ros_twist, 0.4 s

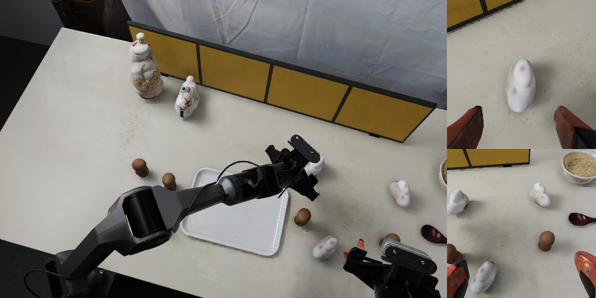R 203 -320 228, 74 -10 -66, -12 -99 2, 99. L 402 -143 97, 55 -40 -73, -58 -81 0, 61. Camera -8 -48 985, 42 11 -90, 26 -97 0

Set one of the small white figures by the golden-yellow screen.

right_twist: {linear: {x: 0.000, y: 0.000, z: 0.000}, angular: {x: 0.00, y: 0.00, z: 0.00}}
right_gripper: {position: 0.100}
left_twist: {linear: {x: 0.000, y: 0.002, z: -0.003}, angular: {x: 0.00, y: 0.00, z: 0.00}}
left_gripper: {position: 0.060}
